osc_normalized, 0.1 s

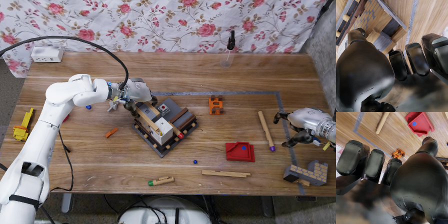R 468 -382 271, -3 26 -97, -99 -11 0, 69, tips -6 -132 242, -6 -216 242, 9 -150 145, 31 -152 139, 49 -153 126. L 608 95 167, -1 -4 -100, 70 -71 2, 59, tips -39 138 229, -39 212 227, -17 159 128, 3 163 122, 21 171 111. Camera 109 -12 1041, 49 1 -87, 2 -100 0

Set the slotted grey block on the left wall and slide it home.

[0.000, 0.000, 0.000, 0.000, 0.000, 0.000, -0.50, 0.000, 0.000, 0.000, 0.000, 0.000, 0.000, 0.000, 0.000, 0.000, 0.000, 0.000, 0.000, 0.000, 0.000, 0.000, 0.007, -0.007, 0.004, 0.005, 0.003, -0.001, 0.66, 0.000, 0.000, 0.000, 0.000, 0.000, 0.000, 0.000, 0.000, 0.000, 0.000, 0.000, 0.000, 0.000, 0.000, 0.000]
